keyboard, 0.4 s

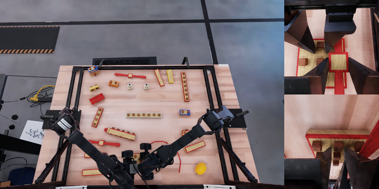R -13 995 50, -50 86 -3, 6 0 -100, 19. L -39 984 16, 51 86 4, 5 1 -100, 31. Camera 1024, 0 91 42, 100 0 0

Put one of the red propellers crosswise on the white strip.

R> x1 L> r3 s1 x31
